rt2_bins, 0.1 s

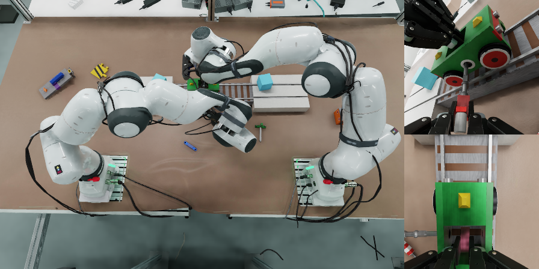R 423 30 116, 0 -3 -100, 100 2 0, 14. L 296 28 96, 71 53 -47, 5 -71 -70, 18. Camera -248 14 1157, 36 2 -93, 1 -100 -2

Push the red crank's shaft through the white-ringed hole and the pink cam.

0 128 128 128 128 128 128 255 130 128 128 128 128 128 255
